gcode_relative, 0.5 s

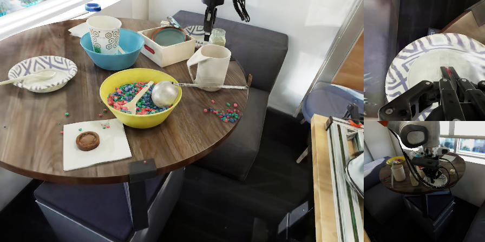R 554 -301 32, -5 -2 -100, -15 99 -1, 4. Camera 362 524 382, 21 -71 -67, -92 -37 10

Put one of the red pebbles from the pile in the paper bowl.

G91 G1 X1.0 Y0.2 Z0.0 A-0.2 B-0.2 C0.3 S0.4
